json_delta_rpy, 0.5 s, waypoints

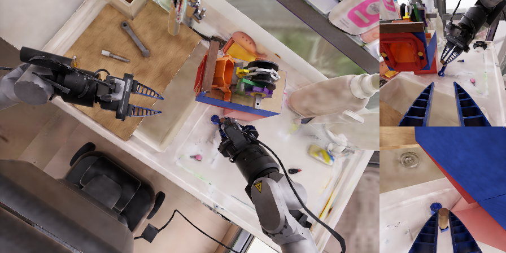R 429 -212 76, 42 54 -73, 90 -35 26, 16. L 337 -11 161, 41 -90 -17, -91 -41 1, 33. Camera 249 -71 743, 15 -8 -98, 56 -81 15

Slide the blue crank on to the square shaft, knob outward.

{"right": {"position": {"x": 12.5, "y": -50.5, "z": -4.3}, "rotation": {"roll": 14.0, "pitch": -5.8, "yaw": -16.4}, "grip": 0.00}, "left": {"position": {"x": -0.1, "y": 0.2, "z": -0.1}}}
